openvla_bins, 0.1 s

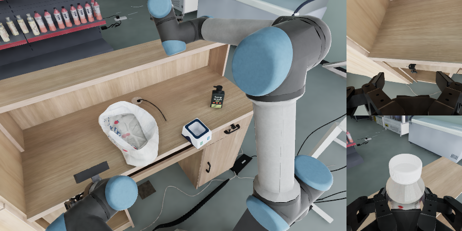R -20 -425 933, 9 -26 96, 99 7 -7, 52. L -292 262 692, -61 30 73, 69 -25 68, 85. Camera 777, 0 -70 -71

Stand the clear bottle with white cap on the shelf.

127 127 129 128 128 128 37 128 128 128 128 128 128 255
